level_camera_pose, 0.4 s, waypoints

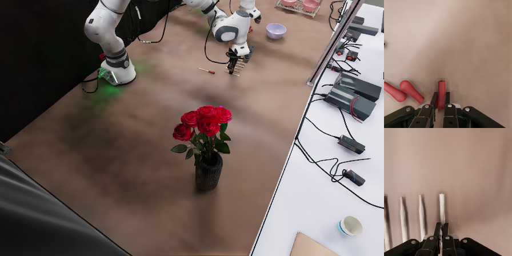R 237 853 995, 0 100 0, -45 0 -89, 5. L 337 855 1350, -1 100 0, 2 0 -100, 12. Camera 869, 0 83 56, 100 0 0
R559713499500600500455500411005 L584714587499600500502500400012

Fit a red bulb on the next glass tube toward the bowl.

R558690509516598491482494402000 L582691588482598507463500407000
